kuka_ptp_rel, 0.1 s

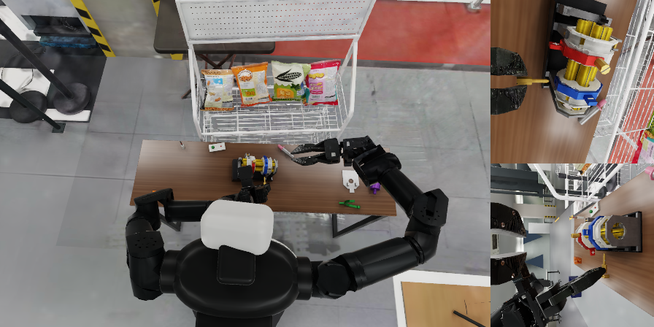R joints 87 -110 -64 -89 109 21 -65, 430 -182 279, -5 94 -34, -100 -6 0, 21. L joints -42 26 -84 -120 102 -12 79, 358 -81 105, 49 -26 -83, 7 -94 34, 12. Camera 4 -26 1327, 35 2 -94, 5 -100 -1

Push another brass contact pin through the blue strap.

R: GRIP(21.2)
L: PTP_REL {A1 -0.01, A2 0.06, A3 0.03, A4 -0.06, A5 0.01, A6 0.01, A7 0.03}
L: GRIP(0.0)
